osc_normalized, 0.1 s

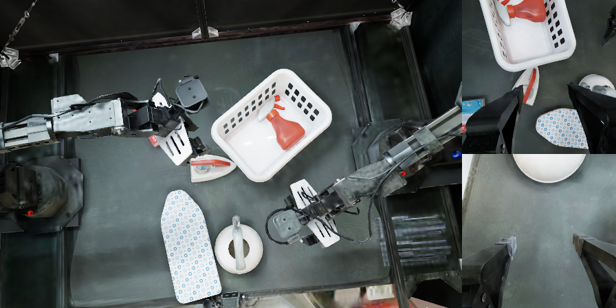R -155 -172 101, -19 36 -91, 93 35 -6, 63. L 38 28 257, 4 -55 -83, -90 -38 21, 52. Camera -194 -23 1018, 24 -2 -97, -11 -99 -1

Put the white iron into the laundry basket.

[0.000, 0.000, 0.000, 0.000, 0.000, 0.000, -1.00, -0.005, 0.010, -0.070, -0.001, -0.030, -0.066, -0.66]
